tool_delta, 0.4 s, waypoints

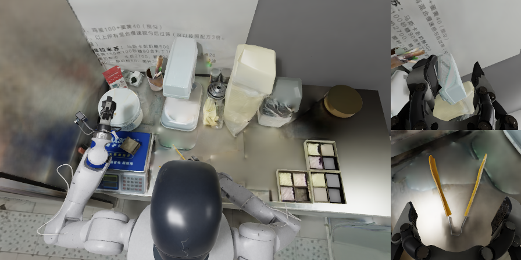R -35 1213 274, -73 51 46, 53 0 85, 120. L -367 884 496, 12 -21 97, 28 -93 -24, 49. Camera 1302, 1 93 37, 100 -1 0

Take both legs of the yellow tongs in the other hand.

R525501456500500500501 L500500500500500500501
